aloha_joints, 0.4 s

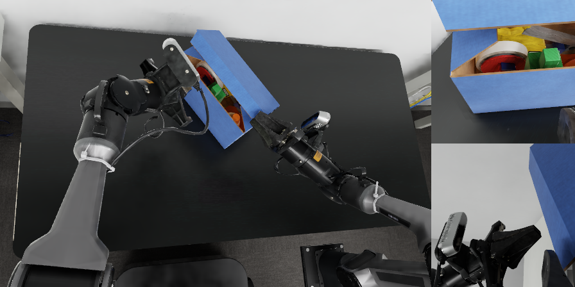R joints 19 95 -29 -29 -63 99, 350 -82 240, 71 70 -2, 5 -7 -100, 24. L joints -13 104 -79 -51 45 75, 424 71 232, 35 -65 -67, -88 -47 -1, 0. Camera 163 197 850, 22 -27 -94, -12 -96 25
[-0.230, 1.809, -1.380, -0.892, 0.780, 1.314, 0.00, 0.338, 1.664, -0.505, -0.514, -1.095, 1.723, 0.24]

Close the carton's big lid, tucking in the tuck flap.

[-0.230, 1.809, -1.380, -0.892, 0.780, 1.314, 0.00, 0.346, 1.663, -0.514, -0.497, -1.082, 1.723, 0.25]
